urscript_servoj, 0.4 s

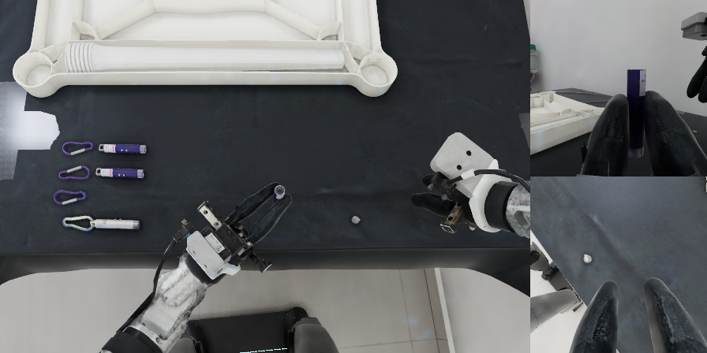R joints -52 -103 55 -6 68 20 38, 272 -245 113, 39 43 -81, 74 -67 -1, 18. L joints -30 17 -41 21 -28 -43 -17, 277 -49 134, 55 -76 35, -81 -59 1, 12. Camera 149 -8 719, 26 -5 -96, -11 -99 3
servoj([-0.9102, -1.8021, 0.9635, -0.0970, 1.1836, 0.3474, 0.6701]) # right
rq_move(197) # right
servoj([-0.5256, 0.2980, -0.7175, 0.3621, -0.4818, -0.7514, -0.3031]) # left
rq_move(217) # left

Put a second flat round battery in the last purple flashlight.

servoj([-0.8471, -1.7765, 1.0104, 0.0338, 1.1745, 0.2360, 0.6897]) # right
rq_move(193) # right
rq_move(255) # left
